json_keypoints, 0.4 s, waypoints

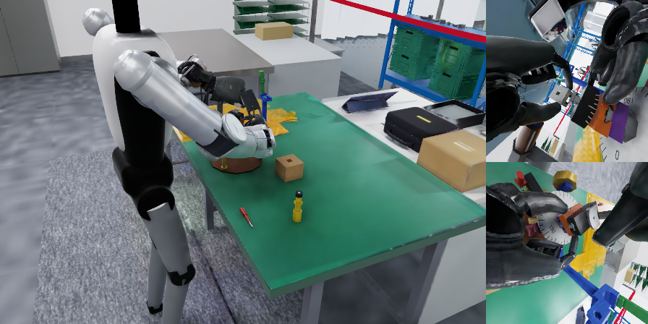R 407 10 166, -44 84 -31, 89 46 0, 40, tips 74 130 70, 41 141 146, 26 99 68, 2 107 72, -20 113 68. L 410 38 220, 65 39 -66, -49 87 4, 29, tips 50 -125 89, 6 -131 147, -8 -97 68, -29 -99 69, -49 -97 67. Camera -161 -1176 768, 38 77 -51, 90 -44 0
{"right": {"points": [459.2, -91.6, 203.2, 380.3, -3.9, 166.0, 433.3, 23.6, 166.3], "thumb": [74.5, 130.1, 69.6], "index": [41.1, 140.7, 146.1], "middle": [25.9, 99.5, 68.3], "ring": [1.7, 106.8, 71.6], "little": [-20.5, 113.1, 67.7]}, "left": {"points": [332.3, -8.8, 298.9, 397.8, 59.3, 221.1, 421.6, 16.6, 219.1], "thumb": [50.4, -124.6, 89.3], "index": [5.9, -131.1, 147.2], "middle": [-8.4, -96.6, 67.7], "ring": [-29.4, -99.3, 69.4], "little": [-49.2, -97.3, 67.4]}}

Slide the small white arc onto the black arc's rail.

{"right": {"points": [459.2, -91.5, 203.4, 398.0, 5.2, 166.1, 415.7, 14.4, 166.2], "thumb": [74.6, 130.0, 69.7], "middle": [25.9, 99.4, 68.5], "ring": [1.6, 106.9, 71.4]}, "left": {"points": [338.7, -5.2, 308.7, 402.4, 44.0, 219.1, 412.1, 26.5, 218.6], "thumb": [50.4, -124.6, 89.4], "index": [5.9, -130.9, 147.1], "little": [-49.2, -97.4, 67.3]}}
